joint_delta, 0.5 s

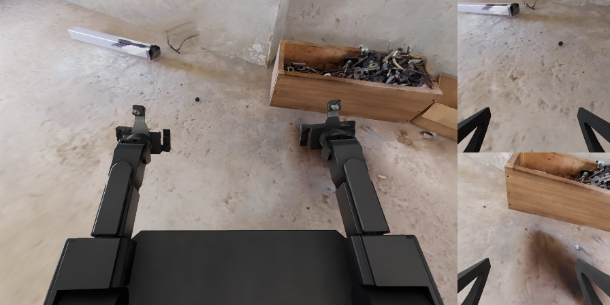R joints -5 8 1 -87 1 -1 35, 606 -263 253, 84 -9 -53, -1 -99 15, 99. L joints 5 -8 1 85 0 0 -35, 598 275 237, 82 10 -57, 2 -99 -14, 99. Torso joints 320. Base. Camera 219 24 765, 50 0 -87, 0 -100 0

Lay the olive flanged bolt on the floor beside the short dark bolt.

B524492518
